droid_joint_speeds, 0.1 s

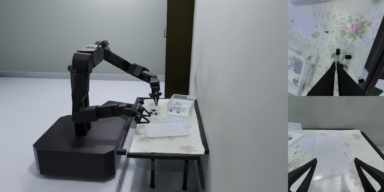R joints 5 5 -1 -106 -4 0 32, 438 -217 105, 93 1 -37, 2 -100 1, 99. L joints 52 -27 -67 78 48 -34 -70, 467 98 82, 12 -19 -97, -98 -18 -9, 6. Camera 598 -1754 828, -12 93 -34, 99 12 0

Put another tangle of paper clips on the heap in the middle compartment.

[0.00, 0.00, 0.00, 0.00, 0.00, 0.00, 0.00, 0.01, 0.37, -0.07, -0.09, -0.33, -0.08, -0.67, 0.20, 0.98]
